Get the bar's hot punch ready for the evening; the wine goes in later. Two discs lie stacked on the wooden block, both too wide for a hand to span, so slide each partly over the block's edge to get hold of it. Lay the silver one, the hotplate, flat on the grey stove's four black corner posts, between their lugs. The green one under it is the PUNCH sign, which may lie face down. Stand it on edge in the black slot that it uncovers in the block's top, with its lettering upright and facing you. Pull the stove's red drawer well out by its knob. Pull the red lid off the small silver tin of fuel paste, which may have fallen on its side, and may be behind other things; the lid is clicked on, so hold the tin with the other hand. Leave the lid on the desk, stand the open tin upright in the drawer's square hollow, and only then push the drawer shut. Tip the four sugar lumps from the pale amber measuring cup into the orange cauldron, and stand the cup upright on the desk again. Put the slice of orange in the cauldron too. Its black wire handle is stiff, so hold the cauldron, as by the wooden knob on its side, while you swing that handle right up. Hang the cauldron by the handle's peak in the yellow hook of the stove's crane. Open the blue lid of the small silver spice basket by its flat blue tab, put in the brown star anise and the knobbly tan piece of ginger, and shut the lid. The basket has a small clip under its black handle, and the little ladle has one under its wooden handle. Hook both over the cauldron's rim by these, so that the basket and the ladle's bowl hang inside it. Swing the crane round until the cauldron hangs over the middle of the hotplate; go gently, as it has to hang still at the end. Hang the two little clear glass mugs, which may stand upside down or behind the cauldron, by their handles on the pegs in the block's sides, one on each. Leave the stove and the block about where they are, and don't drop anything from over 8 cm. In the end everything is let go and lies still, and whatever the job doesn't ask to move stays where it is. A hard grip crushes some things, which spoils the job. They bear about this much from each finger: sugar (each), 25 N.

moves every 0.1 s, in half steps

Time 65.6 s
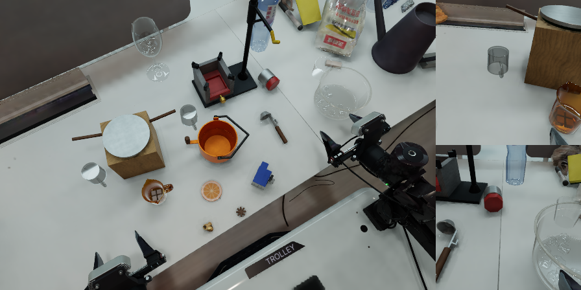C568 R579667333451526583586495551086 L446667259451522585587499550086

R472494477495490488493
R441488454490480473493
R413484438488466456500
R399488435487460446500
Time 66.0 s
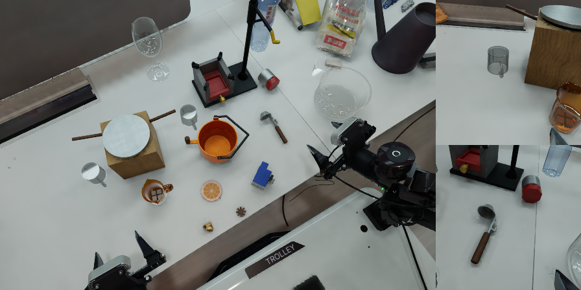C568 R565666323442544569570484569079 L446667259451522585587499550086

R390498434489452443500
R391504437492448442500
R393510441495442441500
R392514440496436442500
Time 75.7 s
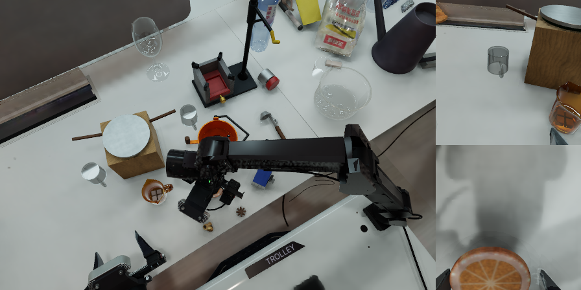C568 R500684296498600501413498548057 L446667259451522585587499550086

R560378512499510497490
R574386540500518496490
R574398568499526497490
R541456605498534496490
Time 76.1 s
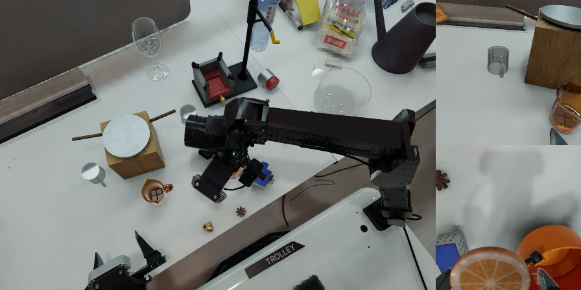C568 R511662306497600501420497559057 L446667259451522585587499550086

R510504626498538496490
R466550614499532495490
R438566596499524495490
R451580548498512496490
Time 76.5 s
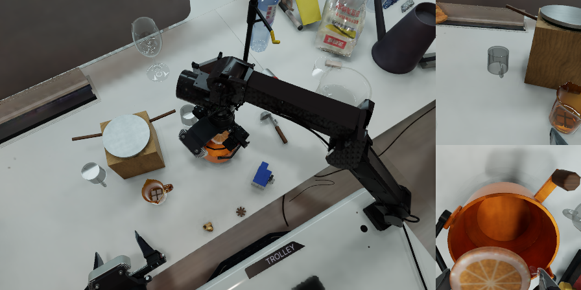C568 R504669327497600502433497574057 L446667259451522585587499550086

R485592519496506495490
R493574505
R489558503
R494528503
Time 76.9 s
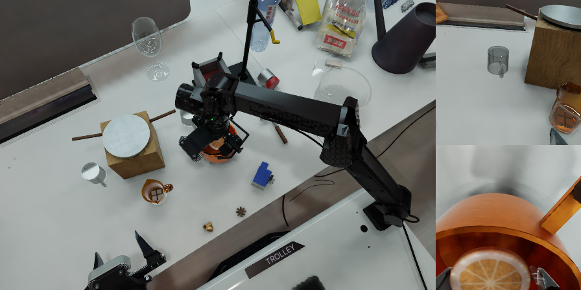C568 R503683328500600501434500575057 L446667259451522585587499550086

R496508502
R499500502499500502514
R500502500500500500506
hold
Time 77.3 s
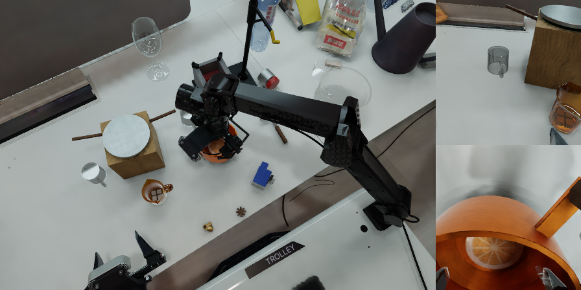C568 R503683328499600501434499575064 L446667259451522585587499550086

hold
hold
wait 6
R502470501 L505510515492516502492
R502440501 L514520529485532503492
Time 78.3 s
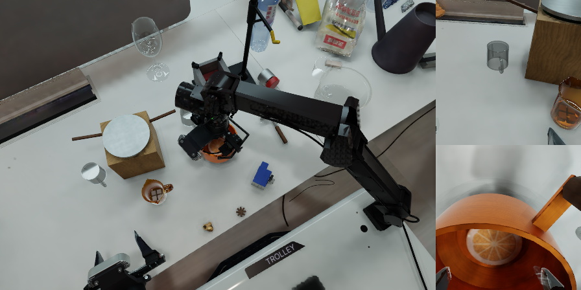C568 R502679329498600501434497575063 L446670260455527585589500546081

R523426500501514505500 L528524551483556506495
R550436497502528508500 L535524564485570510500
R579444504508552523500 L537518572496578511500
R595450511512572535500 L535514576504580509500
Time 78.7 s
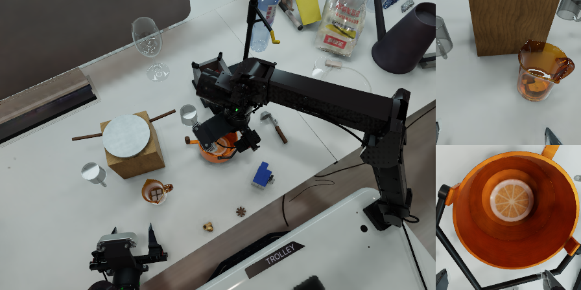C568 R515667327491599505453492588063 L452680271495541591600500506078

R602456515514580543500 L532512569512572507500
R600458519515582546500 L530514559519566504500
R600458519512582546500 L524510542520550502500
R602456520512580546500 L518506529518536501500
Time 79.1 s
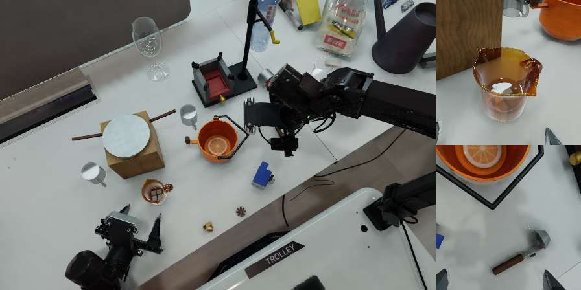C568 R538659328471593523506478597063 L456684281528534590595500470078

R607456518511578548500 L512498516511520502500
R609456519511578548500 L509494505506510501500
R610456517509576549500 L507496500504504500500
R612456518509574552500 L505498499
